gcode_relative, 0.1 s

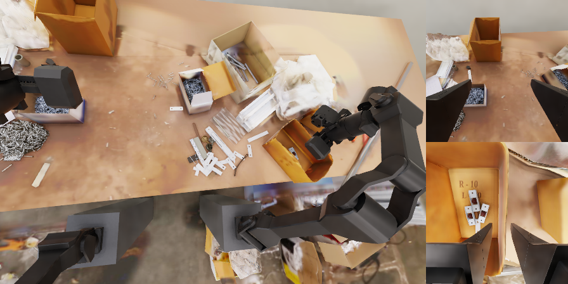R 276 -470 102, 0 -1 -100, 62 -79 0, 26. L 351 233 292, 78 0 -63, -1 -100 0, 86. Camera 141 -21 630, 23 -18 -96, -4 -98 17

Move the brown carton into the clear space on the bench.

T1 G91 G1 X0.1 Y-0.3 Z-0.7 A0.0 B0.0 C0.0 S26.1
